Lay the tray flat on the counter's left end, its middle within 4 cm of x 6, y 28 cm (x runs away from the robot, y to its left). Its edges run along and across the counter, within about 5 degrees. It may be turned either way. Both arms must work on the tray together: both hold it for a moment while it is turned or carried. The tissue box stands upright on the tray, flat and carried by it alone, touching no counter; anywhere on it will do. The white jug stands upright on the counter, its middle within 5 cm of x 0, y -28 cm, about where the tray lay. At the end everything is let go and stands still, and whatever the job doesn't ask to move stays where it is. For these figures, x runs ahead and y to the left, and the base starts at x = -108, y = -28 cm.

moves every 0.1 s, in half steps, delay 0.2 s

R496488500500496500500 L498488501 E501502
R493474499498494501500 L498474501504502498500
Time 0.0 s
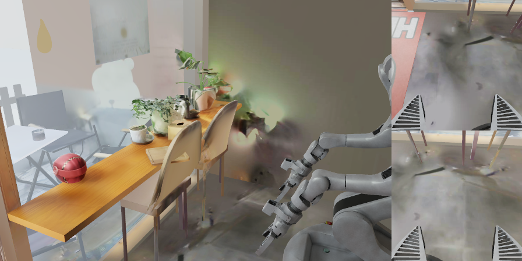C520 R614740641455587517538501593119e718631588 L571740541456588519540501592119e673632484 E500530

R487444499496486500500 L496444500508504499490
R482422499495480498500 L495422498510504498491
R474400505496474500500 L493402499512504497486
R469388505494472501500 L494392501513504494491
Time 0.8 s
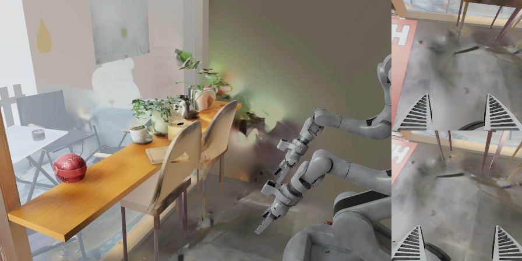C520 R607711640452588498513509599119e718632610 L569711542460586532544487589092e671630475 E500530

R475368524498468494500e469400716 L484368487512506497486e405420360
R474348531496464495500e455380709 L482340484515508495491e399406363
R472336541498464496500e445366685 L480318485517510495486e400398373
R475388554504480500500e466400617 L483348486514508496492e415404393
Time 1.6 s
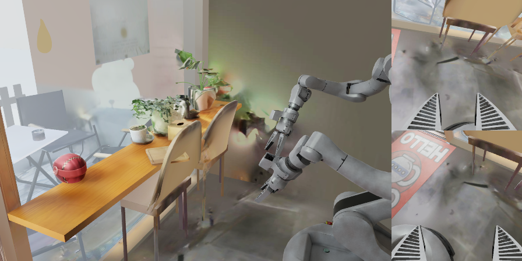C520 R599673639459587474478518596119e707605660 L567676544467580550549469582060e652612449 E500530

R451360532499476507500 L476378489510504498491
R447356527497474508500 L479388492510504498486
R451360519494474507500 L480386493511506500491e473400464
R454368515494476507500 L482396495511504500488e479398467
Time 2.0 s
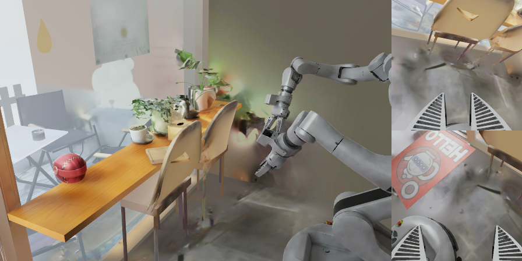C520 R595652640467586462460523589119e697587670 L565648544472575560551459576040e642594438 E500530

R455378513497478508500 L489412496509504496493
R465410504498484505500 L495442498507504497494
R473436503498490505500e476448506 L492458497
R485468500499494503500e492466506 L498478501e499466494
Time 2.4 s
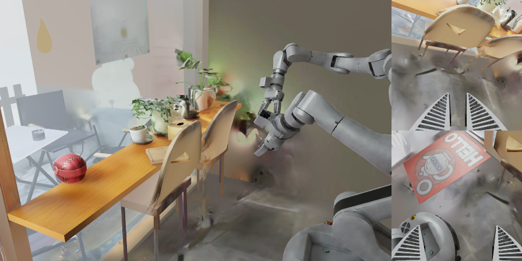C520 R589631643473584454446526580119e688574673 L562629543475571566553453571026e638578433 E500530

R484472509502498506500 L500490500e499474494
R494490502 L501504497
hold
hold
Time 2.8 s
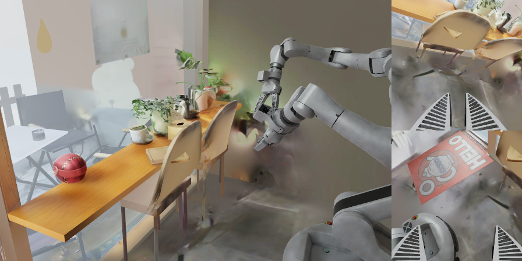C520 R587625643473584452443526578119e685568674 L561624543476570567553452569024e638573433 E500530

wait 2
B505498500
B509497501
B514495501
B518493501
B520492502
B521491502
B521491501
